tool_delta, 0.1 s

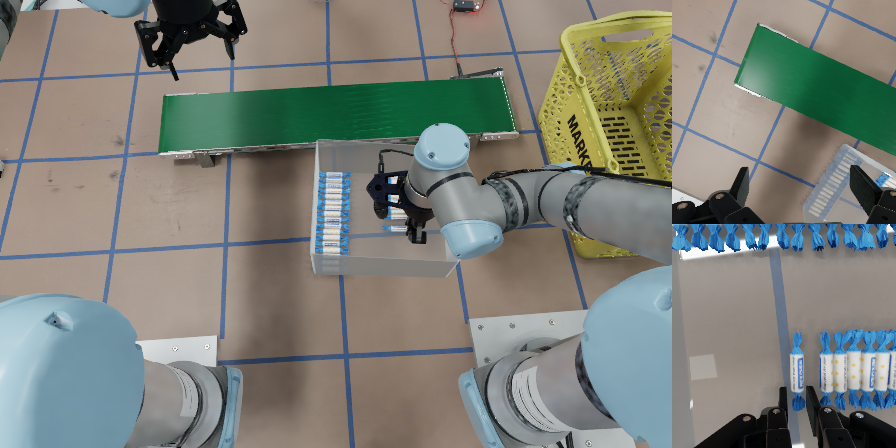R 152 876 365, 0 100 0, 4 0 100, 21. L -210 554 503, -5 100 -2, 88 5 48, 89. Camera 897, -1 92 39, 100 1 0

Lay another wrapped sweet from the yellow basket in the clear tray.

R500501485500500500501 L500500500500500500501
